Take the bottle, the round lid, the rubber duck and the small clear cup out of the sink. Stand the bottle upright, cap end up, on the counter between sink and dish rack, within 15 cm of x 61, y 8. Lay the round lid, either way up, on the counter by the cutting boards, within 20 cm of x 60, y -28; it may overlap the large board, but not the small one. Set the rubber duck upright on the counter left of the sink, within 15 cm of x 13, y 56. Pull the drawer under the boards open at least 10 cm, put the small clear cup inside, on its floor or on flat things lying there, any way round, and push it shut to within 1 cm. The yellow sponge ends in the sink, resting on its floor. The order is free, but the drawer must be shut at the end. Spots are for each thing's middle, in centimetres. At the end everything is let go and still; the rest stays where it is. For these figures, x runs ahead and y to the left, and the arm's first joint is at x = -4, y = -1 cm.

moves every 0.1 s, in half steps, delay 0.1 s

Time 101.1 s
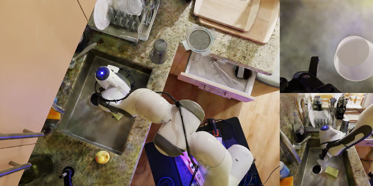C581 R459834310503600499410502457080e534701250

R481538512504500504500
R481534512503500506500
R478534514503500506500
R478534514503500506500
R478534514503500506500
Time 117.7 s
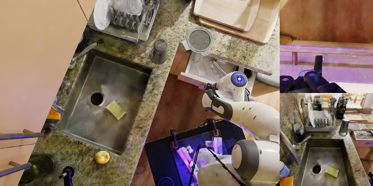C581 R606814300504600502405503532072e592660227

R512574477505508494500
R519590496503506494500
R521592508503504494500
R528588525501502492500
R532580539499502492500
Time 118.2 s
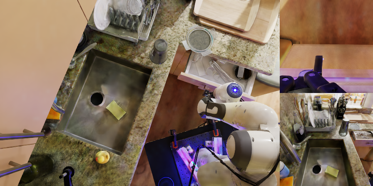C581 R605825294505600505406503535072e590663235

R536558560501502494500
R537540574503500494500
R541528593509500493500
R544522605515500491500
R537520590515500493500
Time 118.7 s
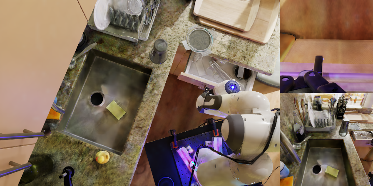C581 R609832300508599507406505535072e589669247

R542520605517502492500
R546520615519502490500
R542520605517502490500
R545520611519502490500
R548520618521502488500
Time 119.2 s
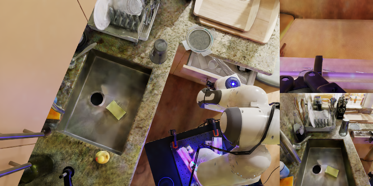C581 R613832313511598516406505535072e590673252

R544518603517504490500
R547520609519504490500
R550520616521504490500
R546518603519504490500
R547518607519504490500
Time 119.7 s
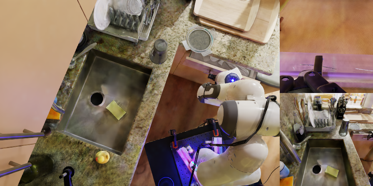C581 R618832325515596524407506535072e590677258

R548518605519504490500
R545518595517504492500
R541518589513504493500
R538518580509504495500
R535516574506504497500
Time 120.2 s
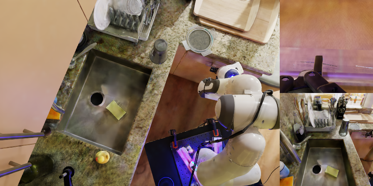C581 R622833338519593533407506536072e590682263

R533516568504504496500
R530516561
R527514551
R525514547
R524514545
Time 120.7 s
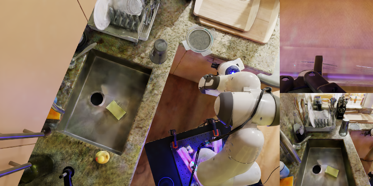C581 R625833344520592535407506536072e591685266

R526512545
R525512547
R524512545
R522512538
R522510538
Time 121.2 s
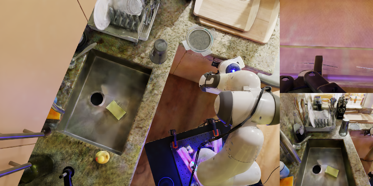C581 R626834346520592534407506537072e591686267

R522508538
R522508538
R522508538
R522508538
R522508538
R520504536
R516498536
R513492533
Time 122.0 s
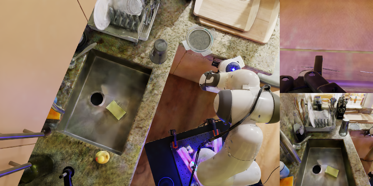C581 R627836347520593532407507537072e591688268

R511486533506502499500
R509482531506502499500
R509480531508500499500
R509480531508500499500
R501468510504500500500
R493456489498500502500
R485428466491500505517
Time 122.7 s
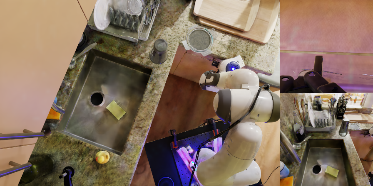C581 R627837347520593531407507537072e591688268

R476400443485500509517
R470366439483500510514
R464342438485498513500
R462374442487496511500
R460380436487496513500
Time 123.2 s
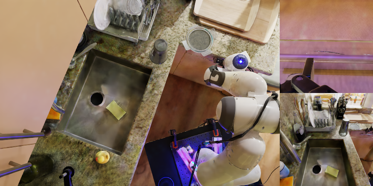C581 R628822344517596523408507538089e590678259

R464380436485496513500
R463376428479496512500
R461370426478496514500
R460406436483498510500
R465446446489498509500
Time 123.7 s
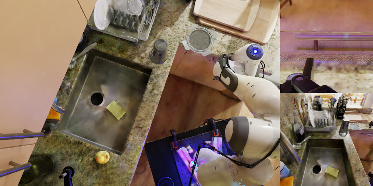C581 R626799340512598516407505536089e591666242

R469486453491498505500
R472512457492498503500
R472520459492498501500
R474520461492498501500
R477516468494498501500
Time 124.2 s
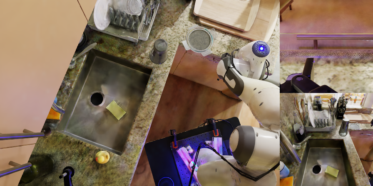C581 R624794337509599514407504536089e592663235

R484506476
R493496485
R499492494
R500490498
R500494500
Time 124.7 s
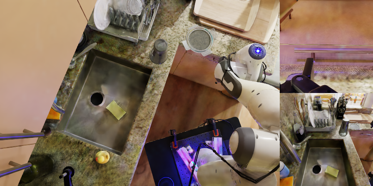C581 R622795334509599512407504536089e592663234

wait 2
R502504502
R502504502
R502504502
R502504502
R502504502
R502504504
R502504504
R502504504
R502502504
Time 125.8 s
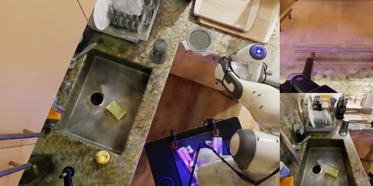C581 R622795333508599512407504536089e592662233

R502502504
R502500504
R501498506
R501498506
R501498506
R502498504
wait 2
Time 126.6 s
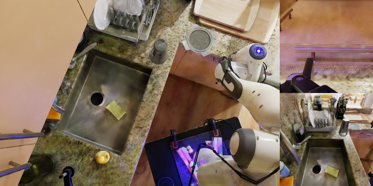C581 R622795334509599512407504536089e592662233

hold
hold
hold
hold
hold
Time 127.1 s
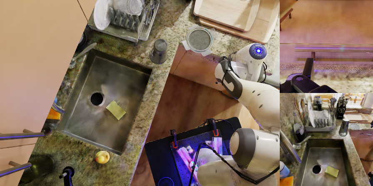C581 R622795334509599512407504536089e592663233

hold
hold
hold
hold
hold
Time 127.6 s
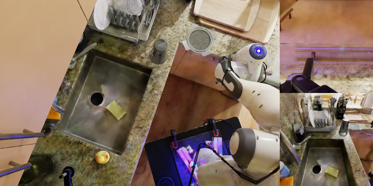C581 R622795334509599512407504536089e592663233

done
